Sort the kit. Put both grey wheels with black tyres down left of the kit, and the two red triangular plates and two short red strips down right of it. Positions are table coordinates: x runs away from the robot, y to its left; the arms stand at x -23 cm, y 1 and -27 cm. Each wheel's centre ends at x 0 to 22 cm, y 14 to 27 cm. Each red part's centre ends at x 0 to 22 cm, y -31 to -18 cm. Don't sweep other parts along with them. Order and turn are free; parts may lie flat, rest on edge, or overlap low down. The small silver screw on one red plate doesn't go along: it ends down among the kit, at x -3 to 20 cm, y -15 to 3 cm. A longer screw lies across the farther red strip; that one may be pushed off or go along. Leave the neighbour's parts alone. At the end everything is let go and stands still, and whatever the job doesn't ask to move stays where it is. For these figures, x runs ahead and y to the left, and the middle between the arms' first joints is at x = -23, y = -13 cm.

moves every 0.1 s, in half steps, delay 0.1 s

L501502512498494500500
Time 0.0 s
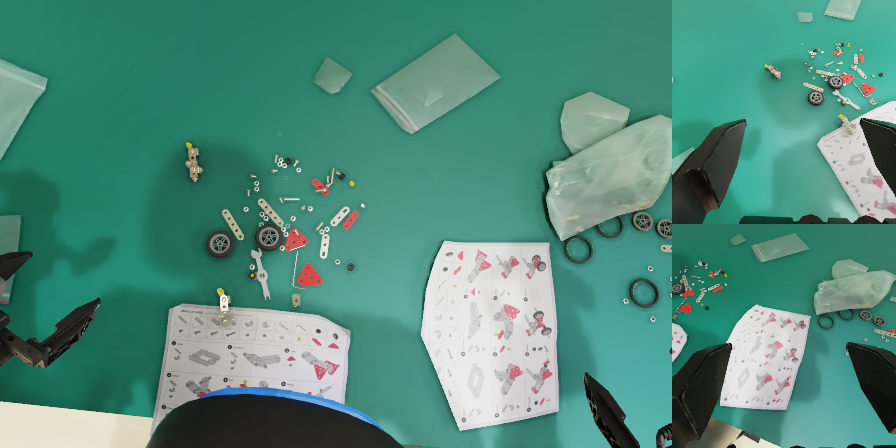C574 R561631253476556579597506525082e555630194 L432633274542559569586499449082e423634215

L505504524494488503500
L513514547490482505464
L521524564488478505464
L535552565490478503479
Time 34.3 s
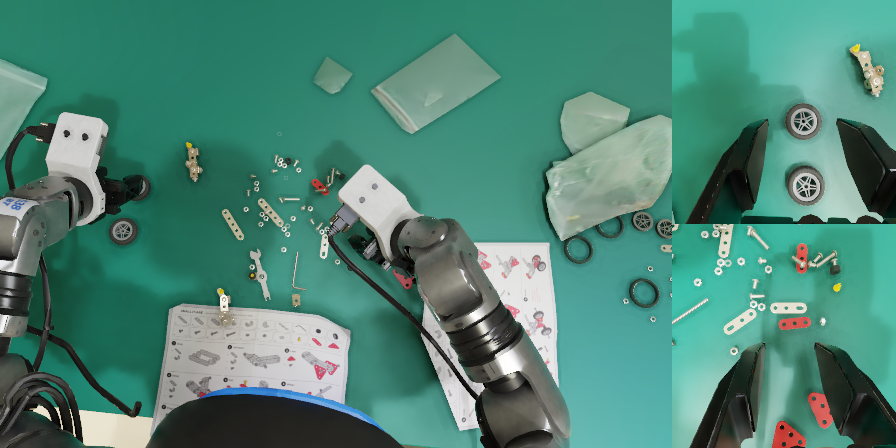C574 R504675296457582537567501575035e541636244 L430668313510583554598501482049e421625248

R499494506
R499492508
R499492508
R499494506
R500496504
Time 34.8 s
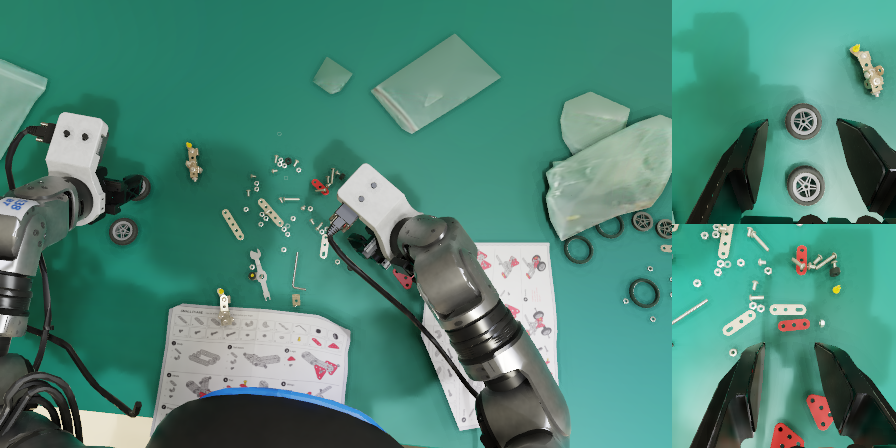C574 R504674297457582537566501575035e541636244 L430668313510583554598501482049e421625248

hold
hold
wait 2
R496502504
R493506509
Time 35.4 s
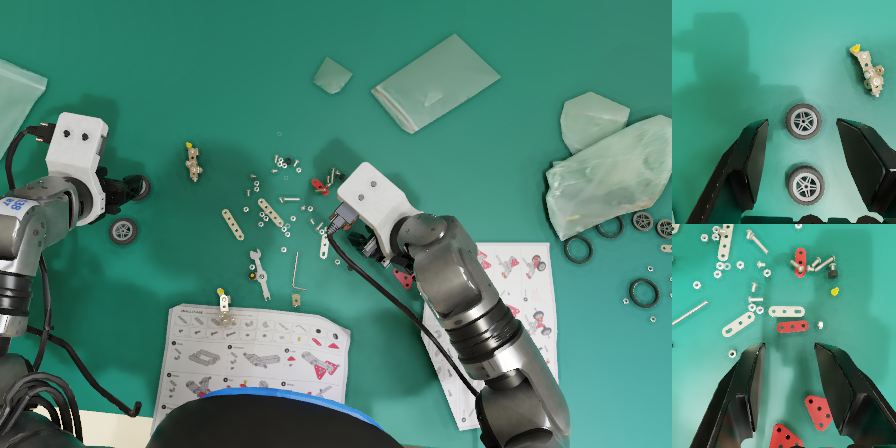C574 R504674297457582537566501575035e540635245 L430668313510583554598501482049e421625248

R488516515
R482524522
R486530518
R493532511
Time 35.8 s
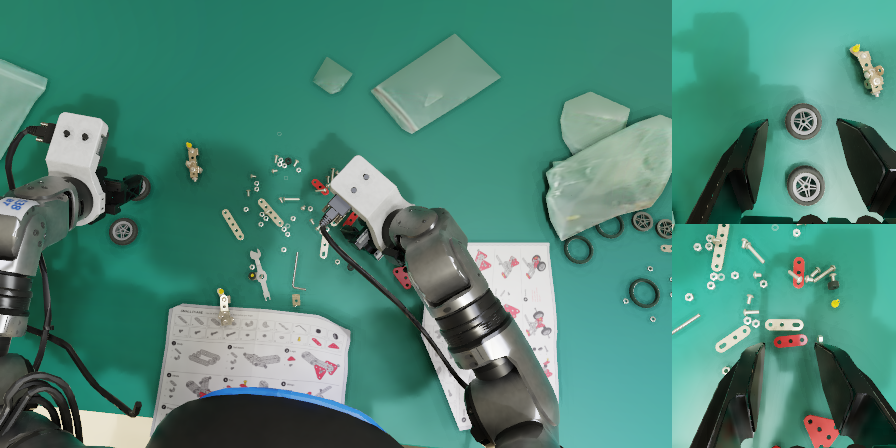C574 R501677301456582538566501575035e538635246 L430668313510583554598501482049e421625248

R498528502
R496522498
R498514496
R497512492
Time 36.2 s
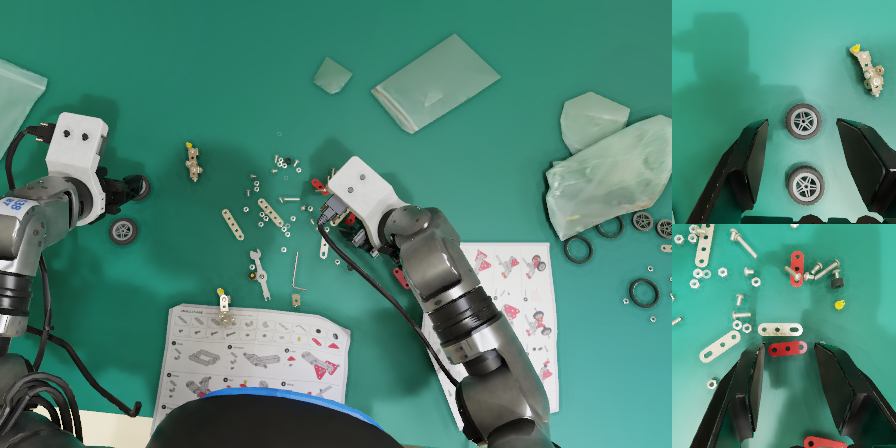C574 R501681301457582538566501575035e536635247 L430668313510583554598501482049e421625248

R499508494
R499508494
R499506494498500500488
R499506494498500500488
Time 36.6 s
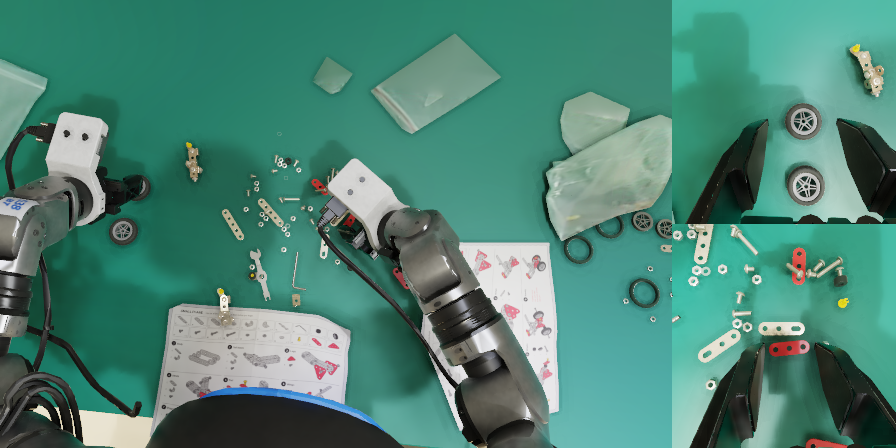C574 R501681301456581538566500575030e536636246 L430668313510583554598501482049e421625248

R499506494498500500494
R499506494
R499506494
R499506494
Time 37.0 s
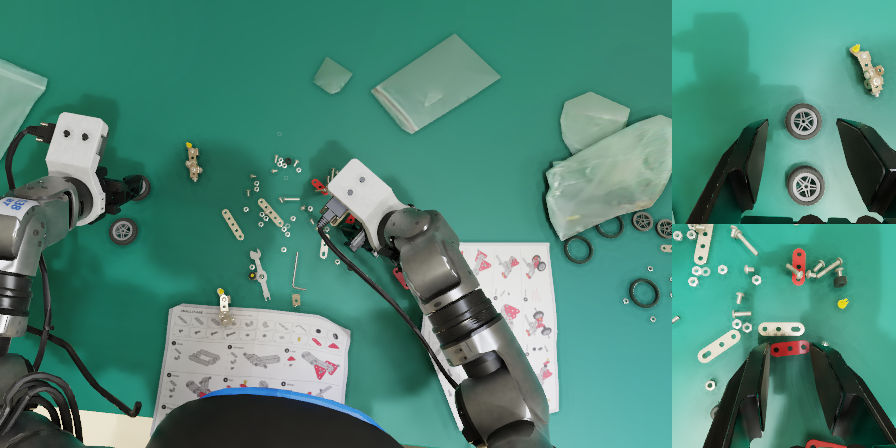C574 R501681301456581539566500575028e536636246 L430668313510583554598501482049e421625248

R498496496498500500506
R498486500
R498470500
R498454504
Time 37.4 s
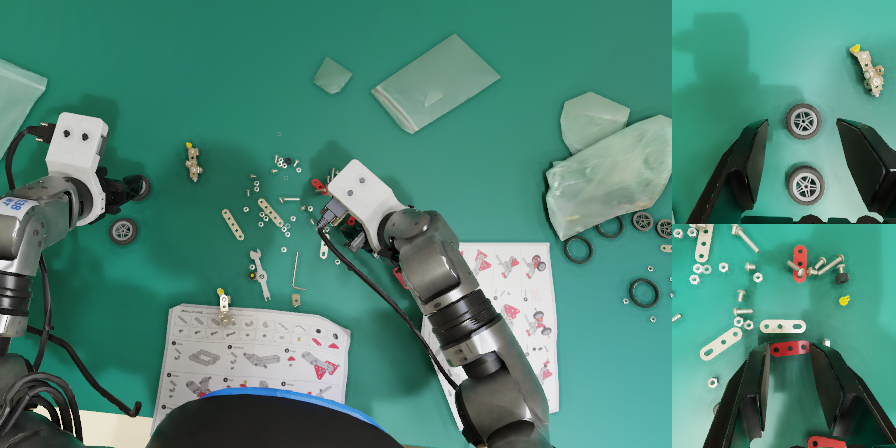C574 R502680300457583537567501574028e536635246 L430668313510583554598501482049e421625248

R495458507
R495472509
R497484508
R497486508
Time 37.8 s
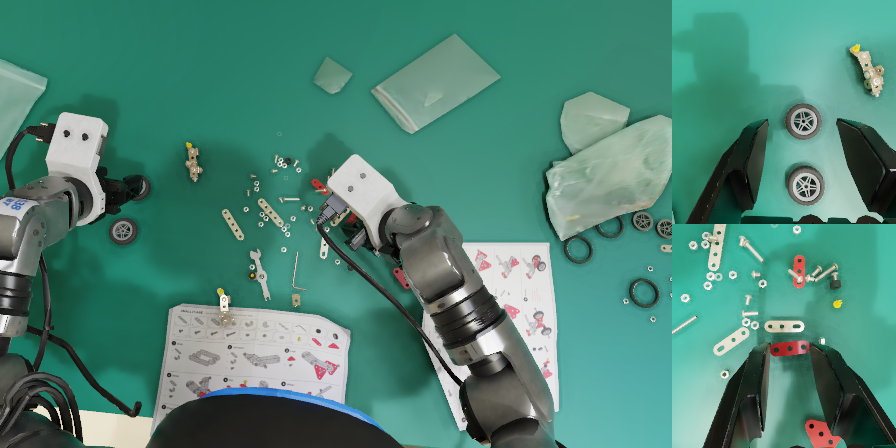C574 R502677300457583537567501575028e537635247 L430668313510583554598501482049e421625248

R497488508
R497488508
R497490506
R498494504
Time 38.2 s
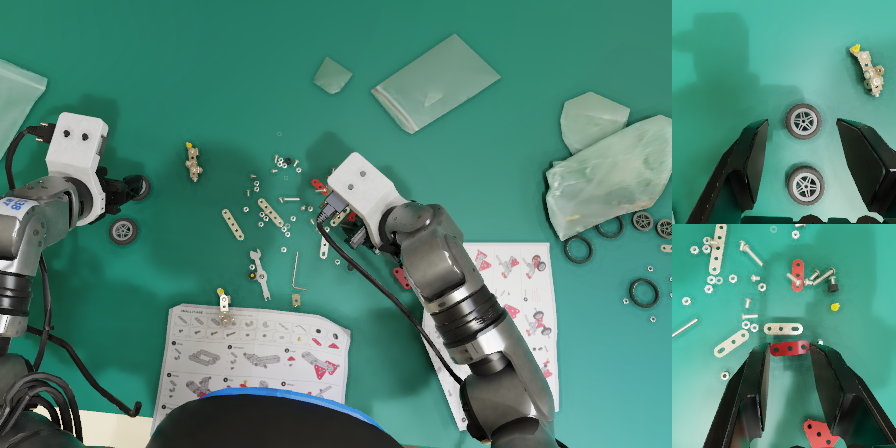C574 R501676301457582537566501575028e537635247 L430668313510583554598501482049e421625248

R498496504
hold
hold
hold
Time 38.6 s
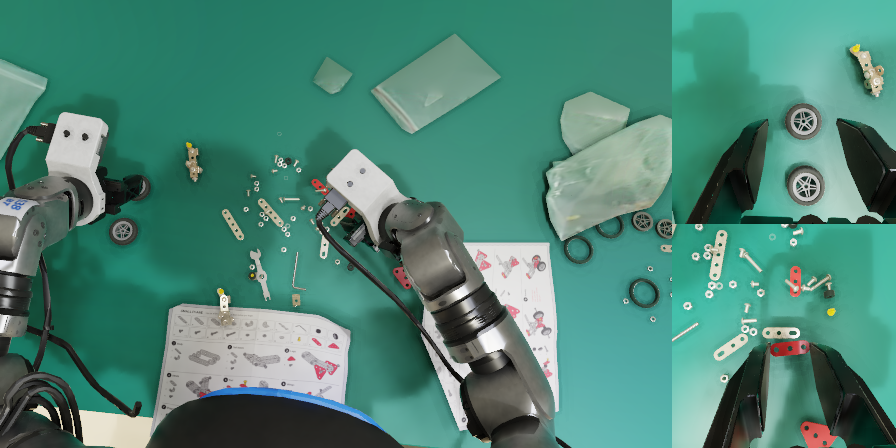C574 R501675301457582538566500575028e537634248 L430668313510583554598501482049e421625248

hold
R509500505498510500500 L512500499500506500500
R517498512498518500500 L526500499500512500500
R539496528498530498500 L556500498500518502488
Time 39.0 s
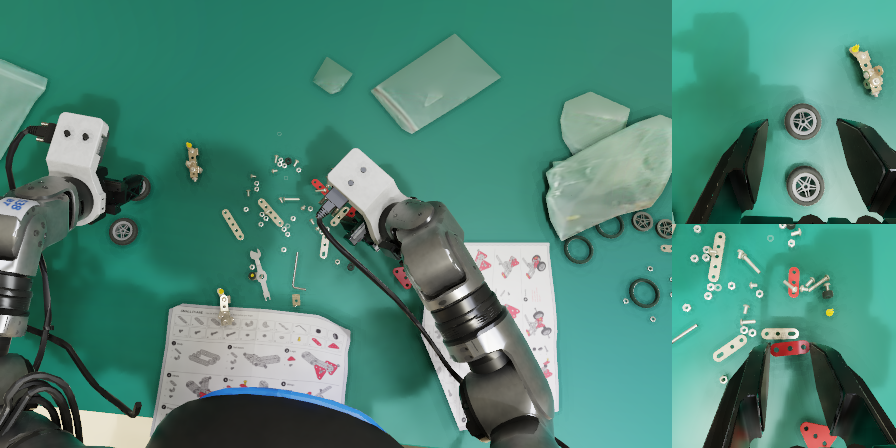C574 R502675302458582540569501572028e537634248 L431668314511583554598501479049e422626249

R557494540500538498500 L580502495500520502488
R578496556500544498500 L610504492498524502493
R591500565498550500500 L628506492498526500500
R589514563500548500500 L636508491498528502500
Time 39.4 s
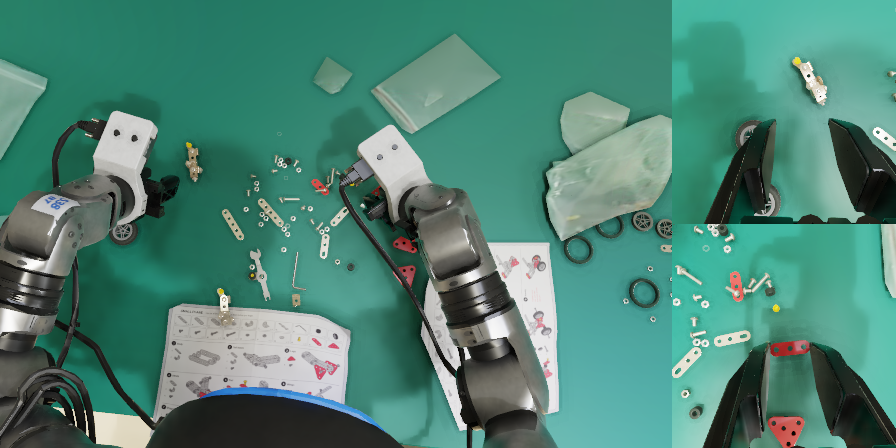C574 R513673312469582549585501553028e535632251 L449668314519583553594500466037e427629252

R580528554498546498500 L635512487498528502500
R554538532498528498500 L635514487498528502500
R534540516498514498500 L635516487498528502500e578526532
R517532504 L616516490498524504500e573516528
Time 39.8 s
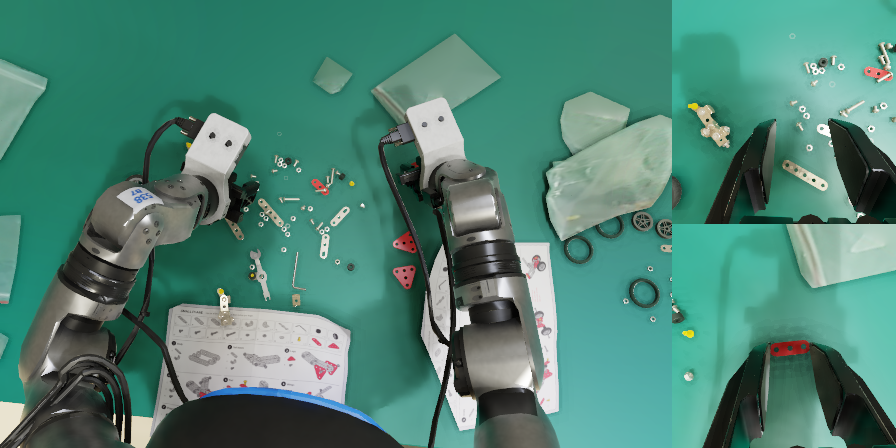C574 R523679319478582553594503534028e533627256 L475669312529582548587498450037e438634258

R506520503 L594518494501522508500
R504508502502498496514 L564514497501520508500
R504502502502498496511 L550512495500518504500
R504502500502498496505 L526508495500512502500
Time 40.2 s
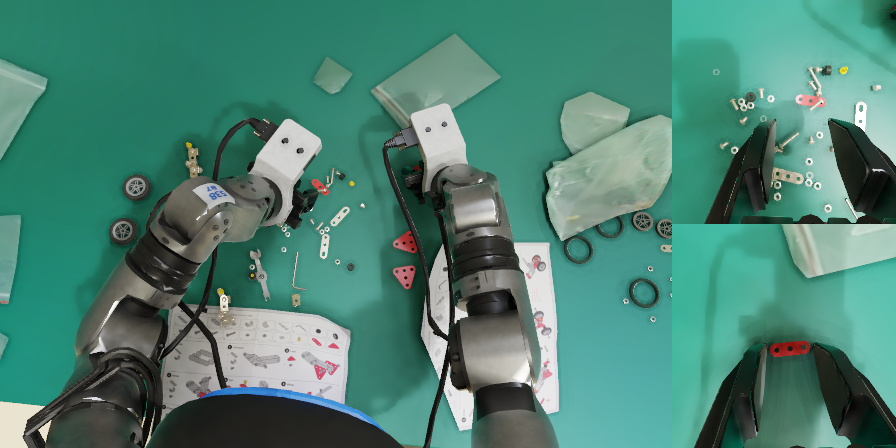C574 R523681320478582553594503534039e533626256 L488672312532584545581501441037e447635261

R504502500 L518504496500506500500
R504502500 L510500499
R504502498 L508498501
R504502498 L508496501
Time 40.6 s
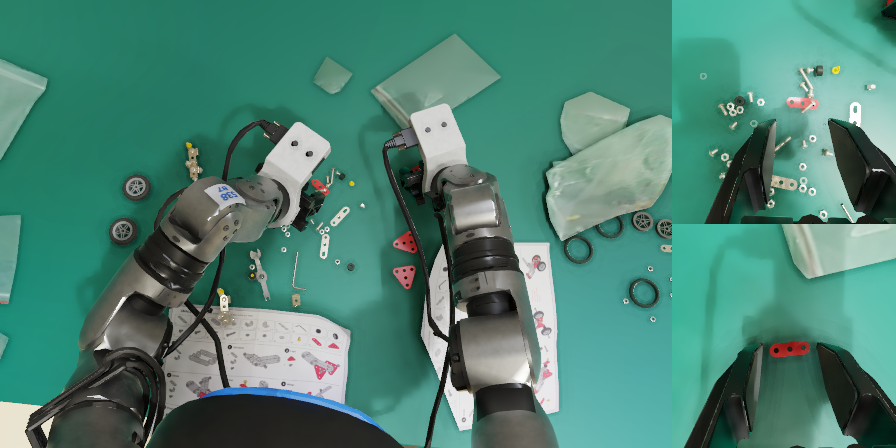C574 R523681320479581554594502534038e533626256 L489673311532584544580500440037e447635262

R504502500 L508496501
R504502500 L506498499
L504500500
hold
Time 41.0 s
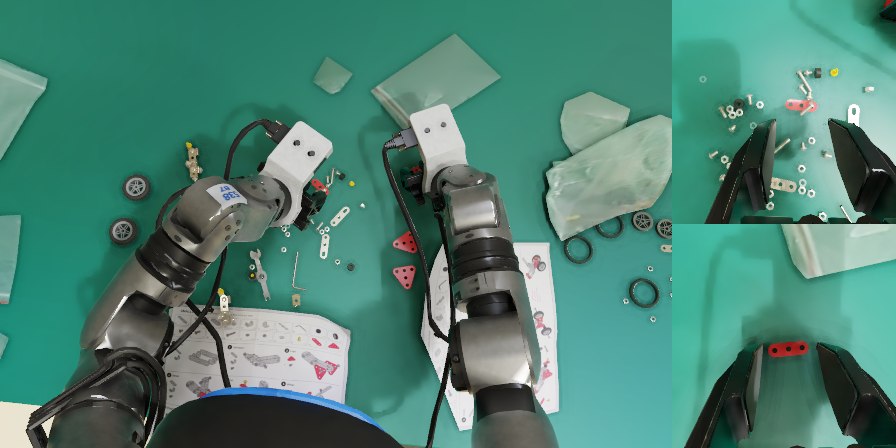C574 R523681320479582554594501535038e533626256 L490672311533584544580501439037e448635262

hold
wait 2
R502492498 L504502504
R502482498 L507504507
R505460493500502500500 L509516513
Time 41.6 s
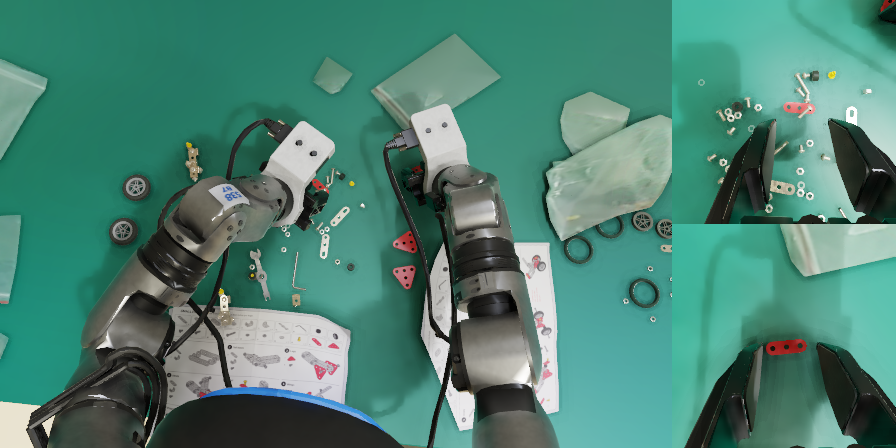C574 R524681319480583553594501534038e534627255 L491672312533583544579501439037e449635263

R507440491504504502500 L512526517
R525432471510512503500 L509530513
R541430453515516504500 L503532508
R558430441519520506500 L498528504
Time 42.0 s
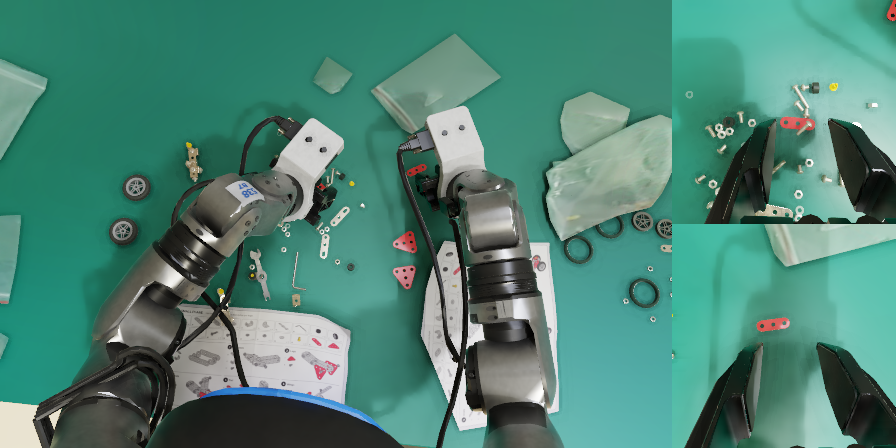C574 R530673313485582555596499527038e539632248 L493677314533583544579501439037e451634263

R564432439521522506500 L498522500
R569440434521522506500 L496516496
R573446432521522504500 L495512494
R575452432519522504500 L496510496
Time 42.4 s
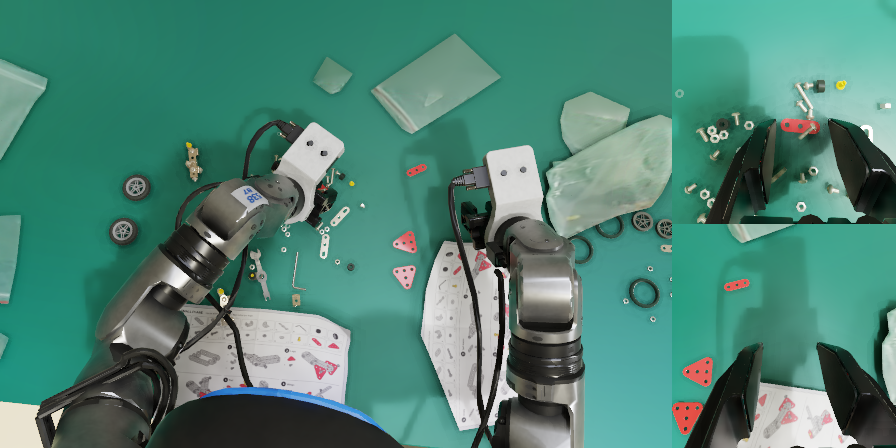C574 R544665300492577564599499513038e545638235 L493679314533583544579501439037e451635263

R571458432519522504500 L496508496
R562464443519522504500 L496506496500500502487
R555468452516520502500 L496506496498500502487
R541474467514516502500 L498496498498500502493
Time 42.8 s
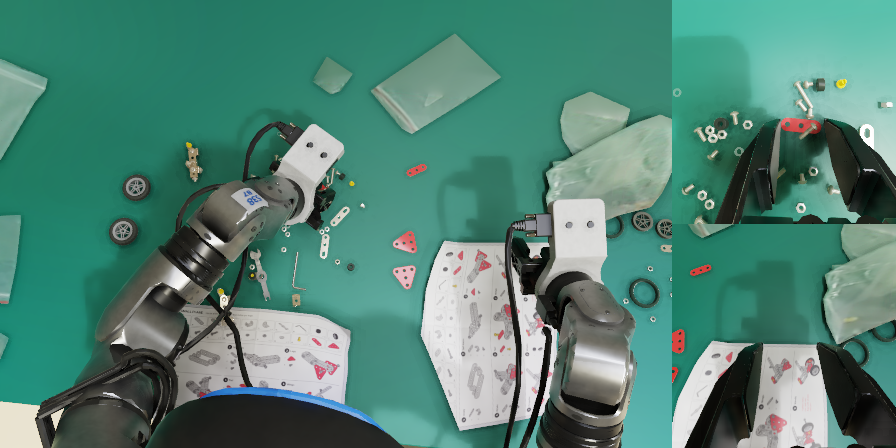C574 R555661289500571570600500500038e548641224 L493679314533583545579501439027e451635263

R527484475512514503500 L498486500
R515490488510510501500 L498470502
R508492495506504499500 L500456502
R506494497 L498468500500500498507
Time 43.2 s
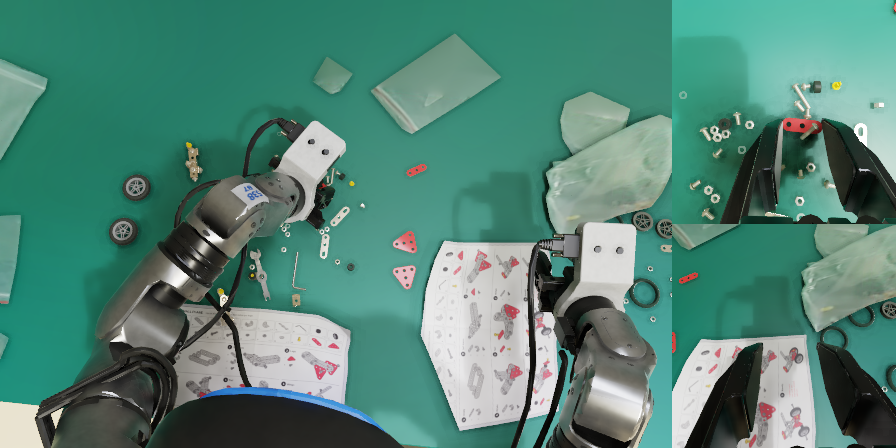C574 R558659286503568573600501495038e547642220 L493675314533584544579502438027e451634264

R504496498 L498484498
R504496498 L498494500
R504496498
R504498498
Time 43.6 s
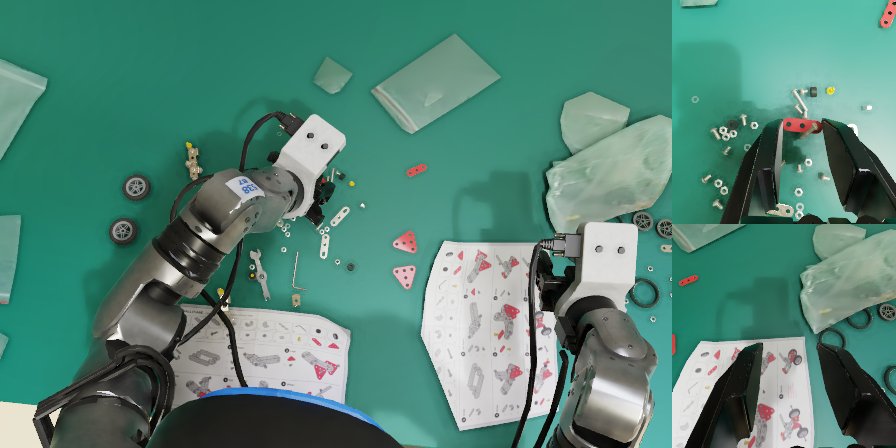C574 R558659286504567574600501494038e548642220 L493673314534583544578501438027e451634264

hold
hold
hold
hold
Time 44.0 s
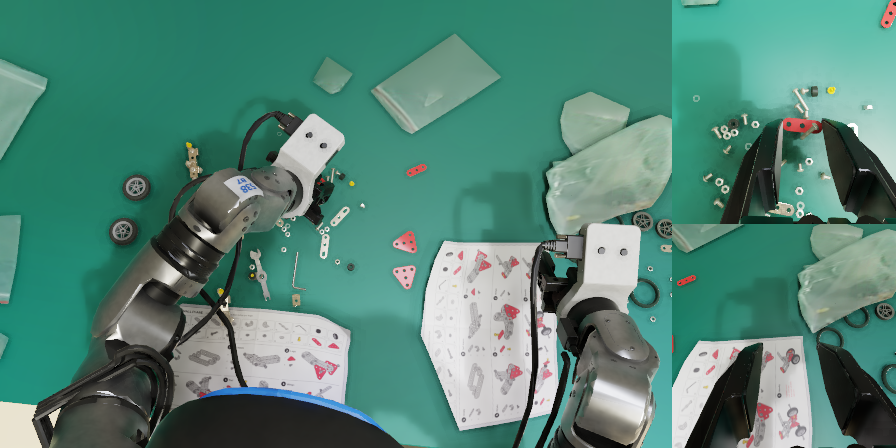C574 R558659286504567574600501494038e548642220 L493673314534583544579501438027e451633264

L512500499500504500500
L524498495500508500500
L551496490500512500500
L573496486500516500500
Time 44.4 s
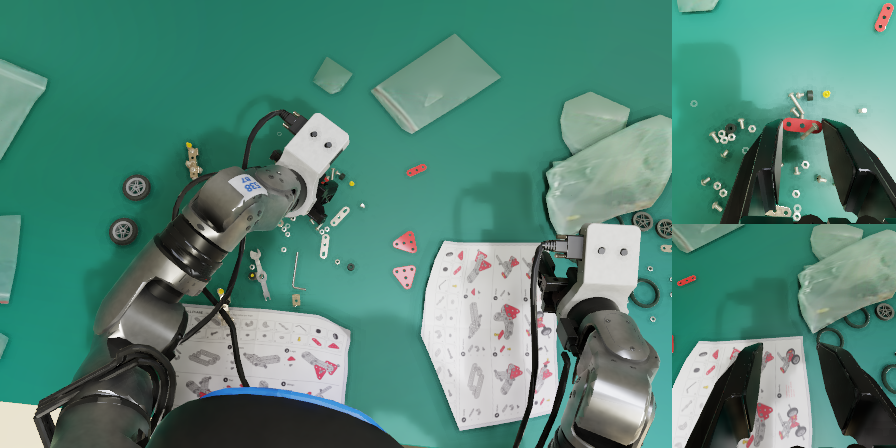C574 R558659286504567574600501494038e548642220 L496672314535583543577501436027e454632265

L597498486500518502500
L609502482500518504500
L603518483500518504500
L589532484500516504500
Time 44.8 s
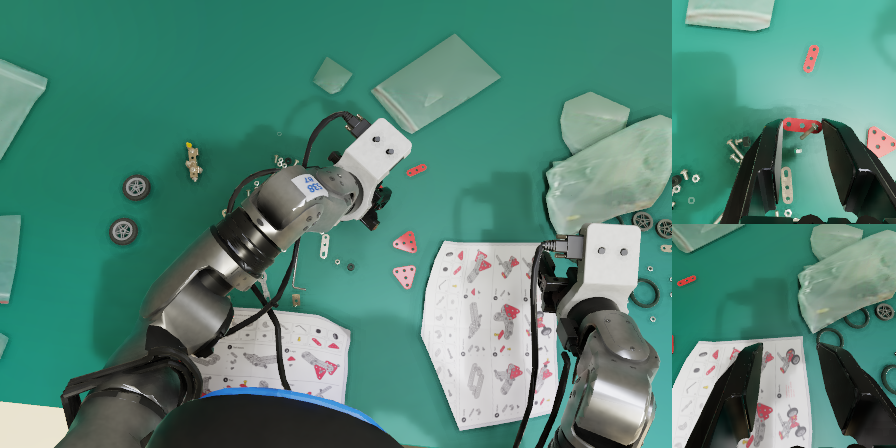C574 R558658286504567574600501494038e548642220 L517671310542583538568499427027e465630267

L550542495501510506500
L522544500503504506500
L504534504
L500522504
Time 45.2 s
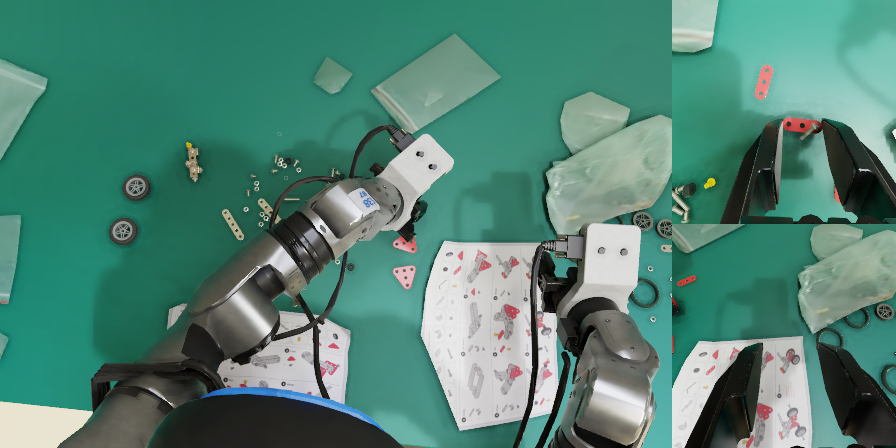C574 R558658286504567574600501494038e548642220 L523678309541584536566500425027e474627266

L502508502502502502514
L504502500502502502511
L504500500502504502506
L504500498
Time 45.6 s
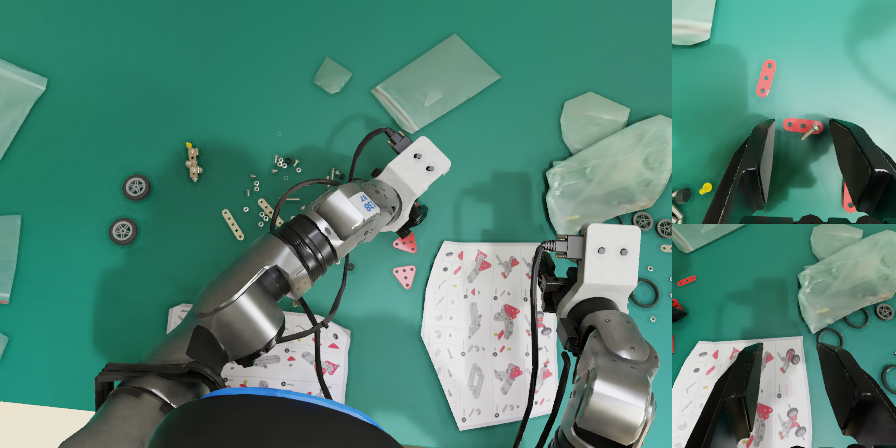C574 R558658286504567574600501494038e548642220 L523679310541584536566500425039e475627266

hold
hold
hold
hold
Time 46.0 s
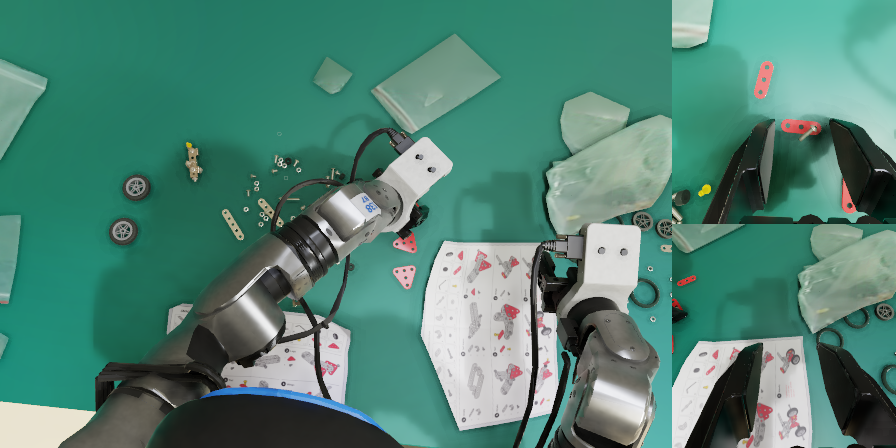C574 R558658286504567574600501494038e548642220 L523679310541584537565501424039e475627266

hold
hold
L502490500
L502482500
L498460500
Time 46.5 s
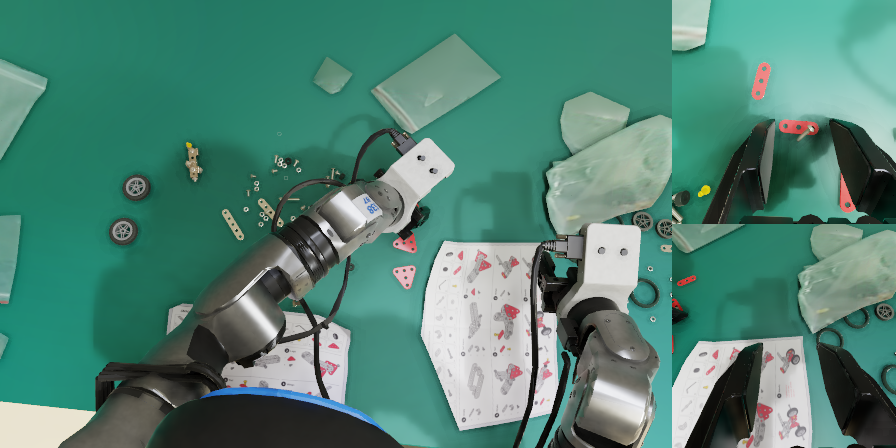C574 R558658286504567574600501494038e548642220 L524678309542584536564501423039e475627266

L490444503
L468432501
L451428497
L441442496
